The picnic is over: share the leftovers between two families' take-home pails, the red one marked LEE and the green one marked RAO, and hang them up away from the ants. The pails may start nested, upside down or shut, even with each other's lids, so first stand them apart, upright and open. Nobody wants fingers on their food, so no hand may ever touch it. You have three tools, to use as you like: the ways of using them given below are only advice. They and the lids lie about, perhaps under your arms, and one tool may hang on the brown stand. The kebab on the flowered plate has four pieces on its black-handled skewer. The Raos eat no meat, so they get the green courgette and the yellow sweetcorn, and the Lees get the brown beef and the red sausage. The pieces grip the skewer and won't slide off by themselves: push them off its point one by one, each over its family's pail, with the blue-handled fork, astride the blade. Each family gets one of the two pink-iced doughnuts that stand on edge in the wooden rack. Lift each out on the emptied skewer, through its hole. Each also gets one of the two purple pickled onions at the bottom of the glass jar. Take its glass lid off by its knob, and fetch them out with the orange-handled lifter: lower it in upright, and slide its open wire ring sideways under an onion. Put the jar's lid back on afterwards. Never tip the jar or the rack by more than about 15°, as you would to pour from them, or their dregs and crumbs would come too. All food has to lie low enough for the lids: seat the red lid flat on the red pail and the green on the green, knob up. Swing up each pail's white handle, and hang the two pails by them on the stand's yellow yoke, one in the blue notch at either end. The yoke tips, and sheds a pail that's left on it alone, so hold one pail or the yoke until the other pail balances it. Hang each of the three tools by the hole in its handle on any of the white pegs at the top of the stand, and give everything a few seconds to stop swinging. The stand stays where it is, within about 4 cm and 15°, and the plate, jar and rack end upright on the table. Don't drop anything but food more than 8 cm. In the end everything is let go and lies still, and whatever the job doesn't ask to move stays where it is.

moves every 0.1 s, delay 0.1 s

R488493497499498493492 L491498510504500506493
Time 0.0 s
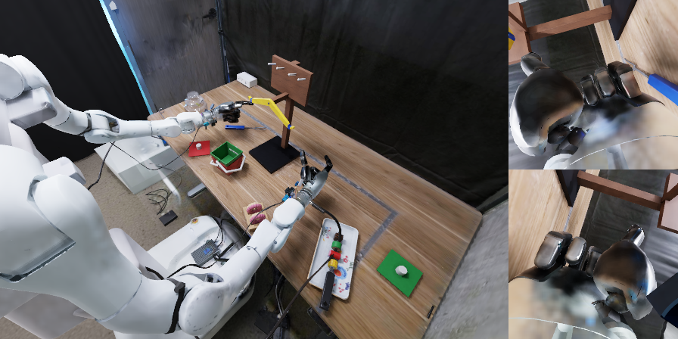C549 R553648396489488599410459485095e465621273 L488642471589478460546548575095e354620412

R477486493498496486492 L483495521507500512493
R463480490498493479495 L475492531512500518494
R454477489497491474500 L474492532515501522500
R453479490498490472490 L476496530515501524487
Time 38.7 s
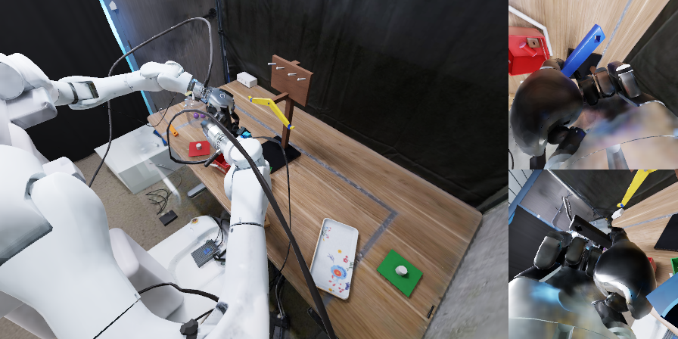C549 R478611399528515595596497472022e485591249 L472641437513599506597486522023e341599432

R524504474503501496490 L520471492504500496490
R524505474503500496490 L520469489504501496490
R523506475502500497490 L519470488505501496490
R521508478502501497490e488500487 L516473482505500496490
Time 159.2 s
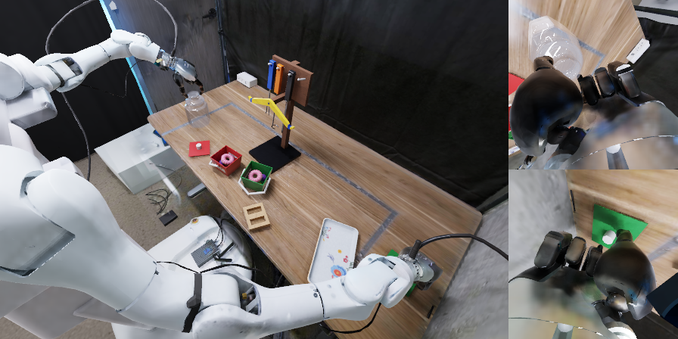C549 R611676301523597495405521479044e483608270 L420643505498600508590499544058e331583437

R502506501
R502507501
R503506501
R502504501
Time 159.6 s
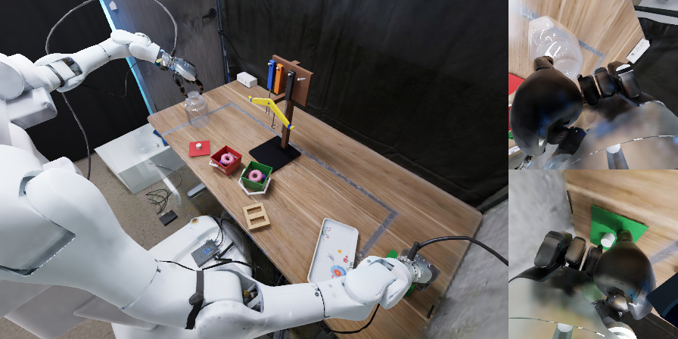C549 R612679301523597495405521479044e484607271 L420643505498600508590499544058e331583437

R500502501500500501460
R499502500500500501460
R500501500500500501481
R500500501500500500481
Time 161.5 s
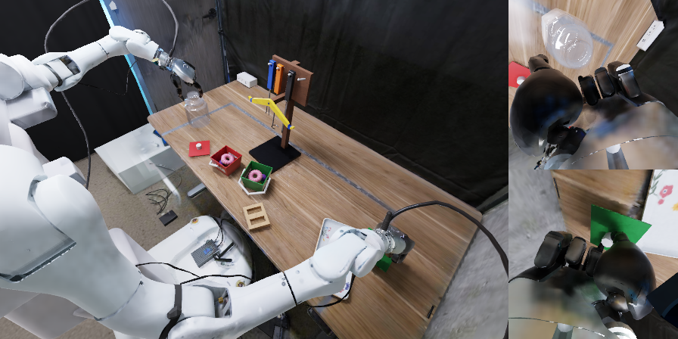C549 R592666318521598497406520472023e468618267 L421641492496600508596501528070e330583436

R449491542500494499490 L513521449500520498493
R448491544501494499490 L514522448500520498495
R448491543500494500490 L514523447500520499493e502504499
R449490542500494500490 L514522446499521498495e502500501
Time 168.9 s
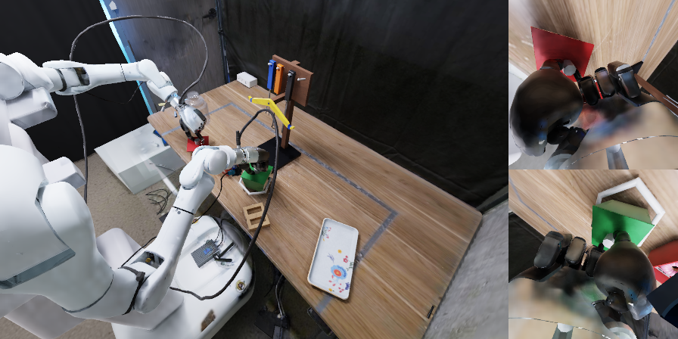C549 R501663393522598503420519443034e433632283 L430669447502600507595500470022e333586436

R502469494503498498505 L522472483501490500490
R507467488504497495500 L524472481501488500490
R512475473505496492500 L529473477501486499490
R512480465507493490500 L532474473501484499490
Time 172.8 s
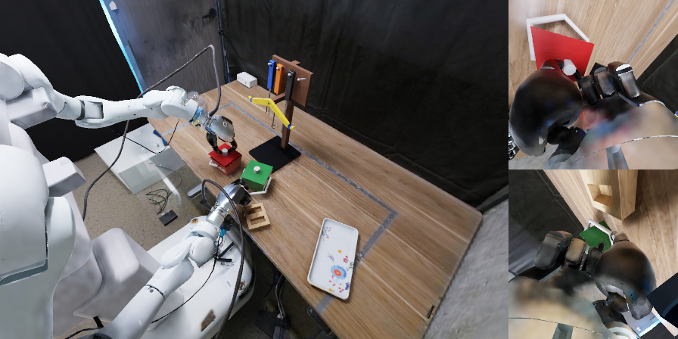C549 R489676374557568546470569434023e421621245 L466660418488599508592508538022e347612422

L505502500
L505502501
L503503500500500497490e495497502
L501505501500500494490e486496500
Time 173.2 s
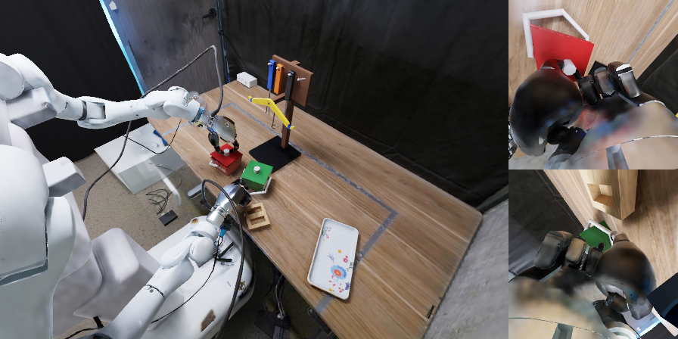C549 R489676374557568546470569434023e421621245 L469660418491599508592505538022e347613422

L497507500500500494490
L496509499501500494490
L497505500501500496490
L497503499
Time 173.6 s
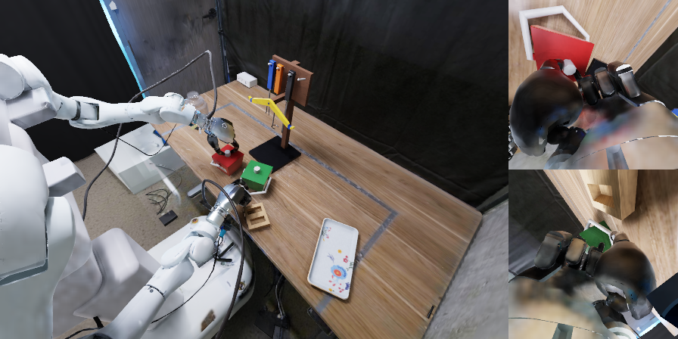C549 R489676374557568546470569434023e421621245 L469662418499600509592498538022e343612421

L498501500
hold
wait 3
L500500500500494500490
L500499500500487500490
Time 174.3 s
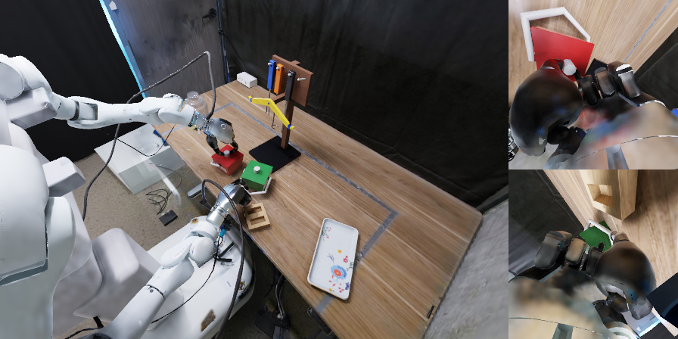C549 R489676374557568546470569434023e421621245 L468663419499600510592497540022e342613420

L500500495499485500490
L500500493498486500490
L500501494498486500490
L501501495499485500490
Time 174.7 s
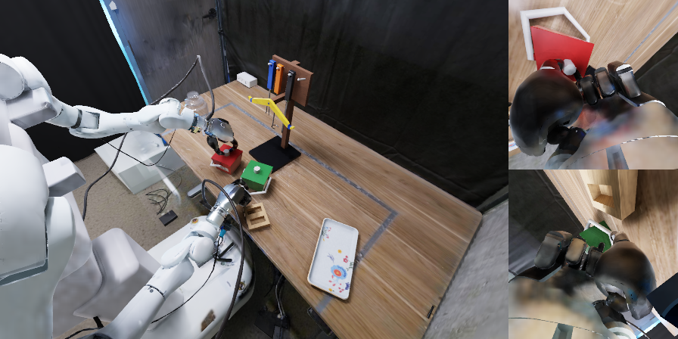C549 R489676374557568546470569434023e421621245 L468662419497600509581497559022e345618413

L501501494499485500490
L501502494499485500490
L501502495499492500490
L501503495
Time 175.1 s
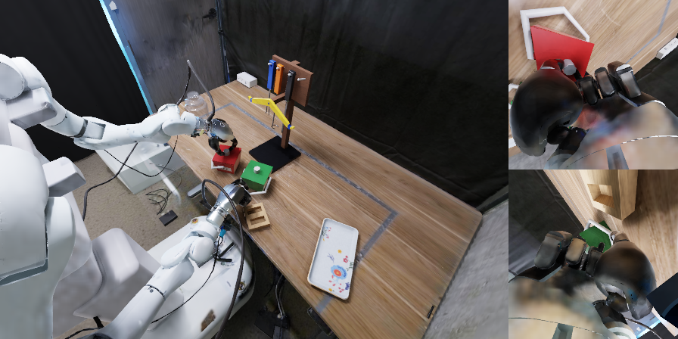C549 R489676374557568546470569434023e421621245 L468662419496600508567497574022e351624406

hold
hold
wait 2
L500499499500500500514
L500498499
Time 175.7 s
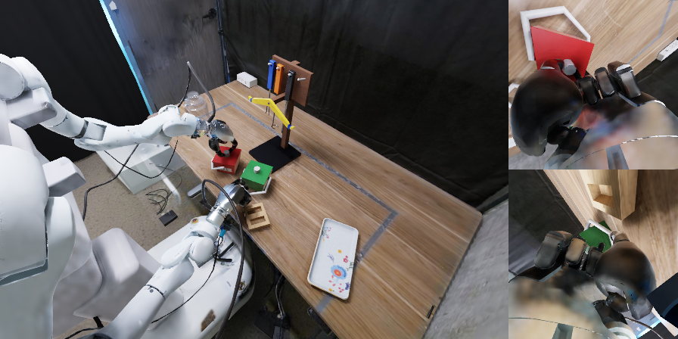C549 R489676374557568546470569434023e421621245 L468663418495600508567497575022e351624405

L500494499500500500517
L500490499500500500509
L499479500501503498509
L497471500502505496506
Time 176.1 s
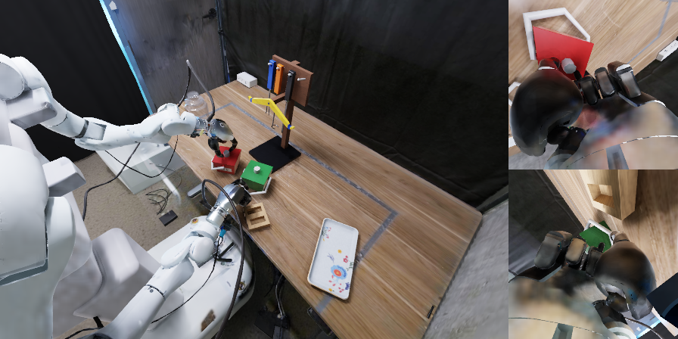C549 R489676374557568546470569434023e421621245 L467660417495600507567498574036e350623406

L490481503506510492500
L485497502507514489500
L479509501507514491493
L481510502507514491493
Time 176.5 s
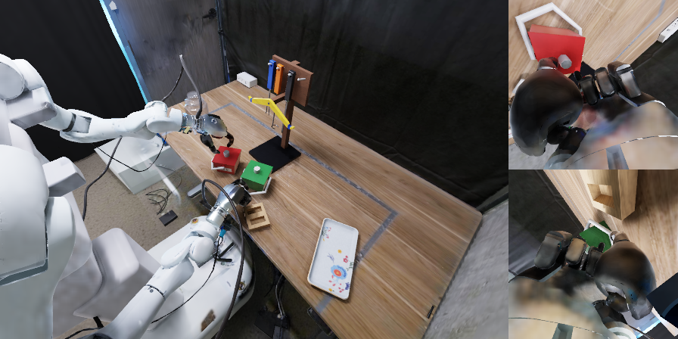C549 R489676374557568546470569434023e421621245 L464655418509598514577484562039e336617411

L482510502507514491500
L481511504507513491500
L482511503507513491500
L481513504507513492500
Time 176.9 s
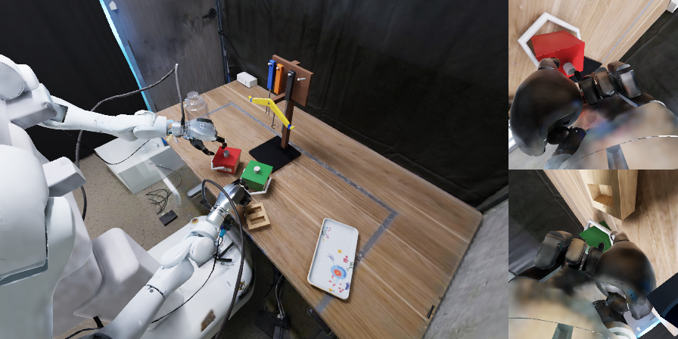C549 R489676374557568546470569434023e421621245 L458658418528594520584466543036e319604415

L481514504507513492493
L480514505508514491493
L479515504508514491495
L479516505508515491500
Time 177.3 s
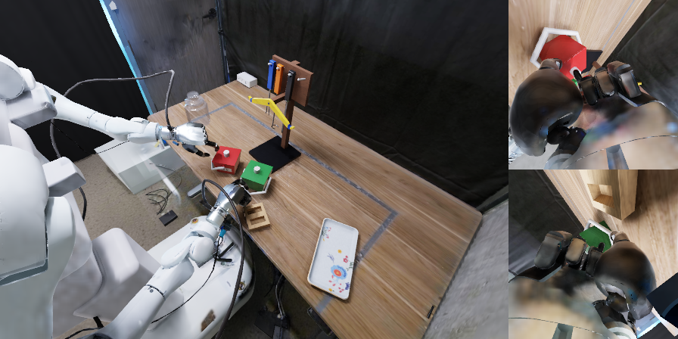C549 R489676374557568546470569434023e421621245 L450662418548585522583448518026e312593418

L479517505508516490500
L479518506508515490500e499506494
L479519506507515490500e502514492
L481517508507514490500
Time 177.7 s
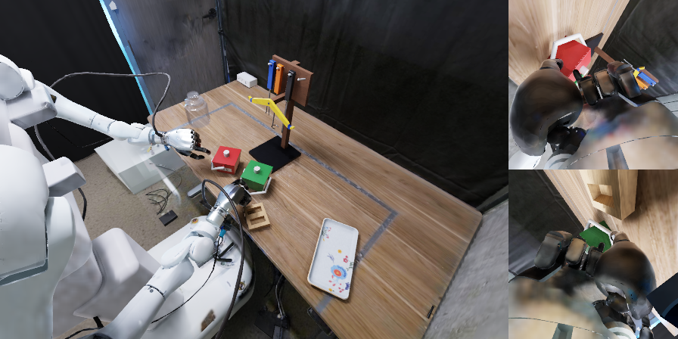C549 R489676374557568546470569434023e421621245 L444667418565574517576435494025e311593418

L496519511505508494500
L509521508502503498500
L512514505501502499500
L508510504
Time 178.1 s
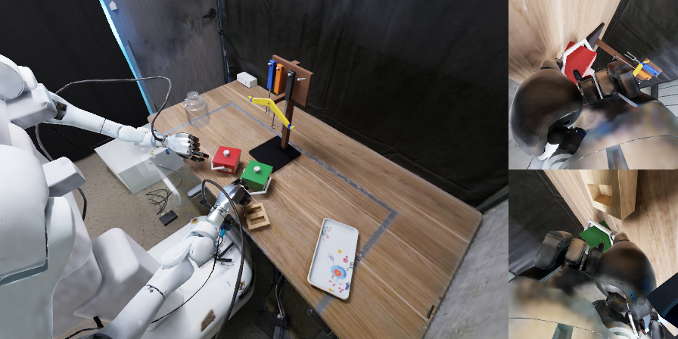C549 R489676374557568546470569434023e421621245 L443674421572568514569430482025e315600416

L504505502
L501502500
hold
hold
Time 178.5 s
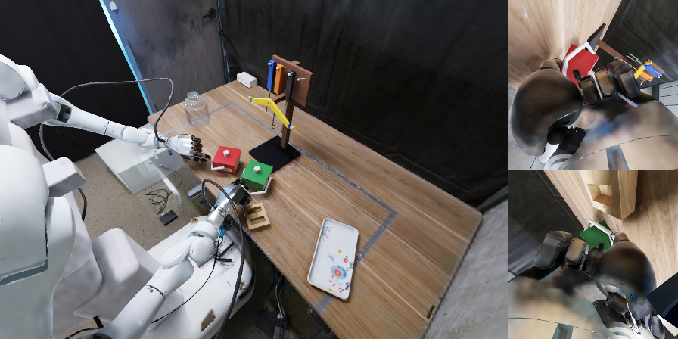C549 R489676374557568546470569434023e421621245 L444676422572568514569430482025e318603416

hold
R504505504 L506504501
R508510507 L512508503
R510513509 L514510504500501500500
R510514509 L513510505
R506510505500501500485 L508508504501501500484
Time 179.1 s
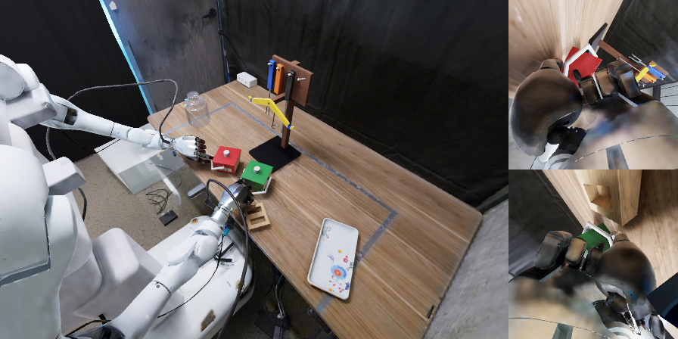C549 R493680377557568546470570435023e422623249 L449679423572568513569430481025e322606415

R502507501500501500485 L502505502501500500484
R499503500 L500503501
R499502500 L499502500
R498492498498499501500 L497492500500501502500
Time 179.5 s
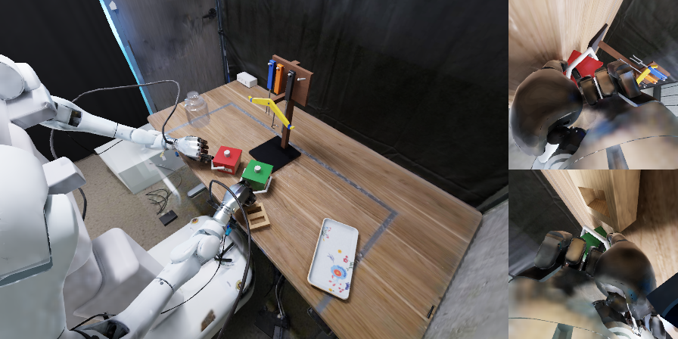C549 R493681378558568546469570435008e423624250 L450680423573567513568430480009e323607416

R496482495497499502500 L495483501500501504500
R497474495497499502500 L495476501500501504500
R499471496498499502500 L497472500501501503500
R501479498500500500512 L500480499501501501512
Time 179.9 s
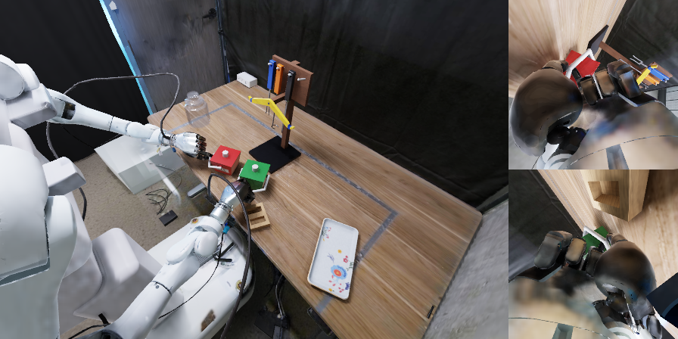C549 R492676376554572543468565431007e424622246 L447675424568572513573434480008e320602418

R501490500500500499512 L502490499500501499512
R501499499 L501498499500500499505
hold
hold
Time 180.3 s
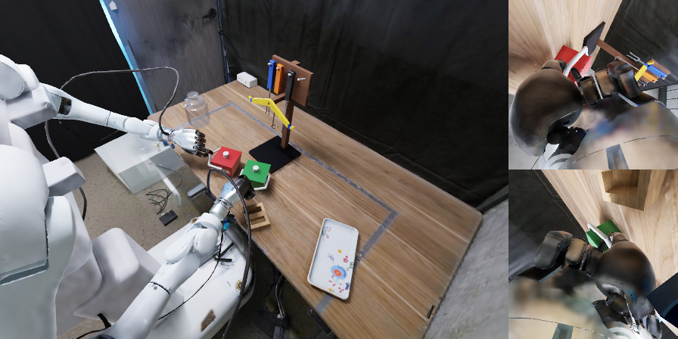C549 R492671376554572543468565431013e424620244 L448671424569571513572434479013e318599420

hold
R504503504 L505503500
R507506508 L511505500
R507490509498500502500 L511490500500501503500
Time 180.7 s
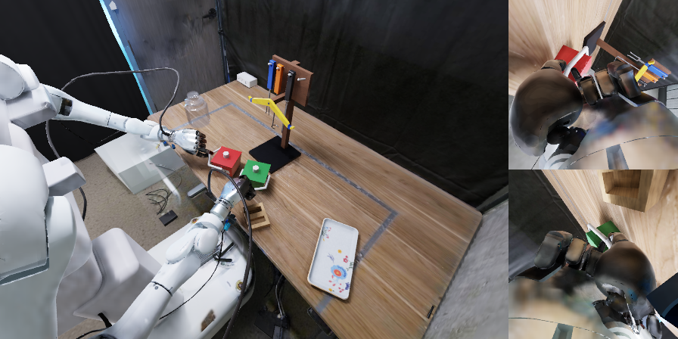C549 R493672376555572543468565431013e425621244 L449672424569571513572434479014e319598420

R503474508495499504500 L508473500500501507500
R505466512492498506500 L511466498502502511500
R508468514488497509500 L514470495502503515500
R509471516487497509500e540505517 L516474493502504517500
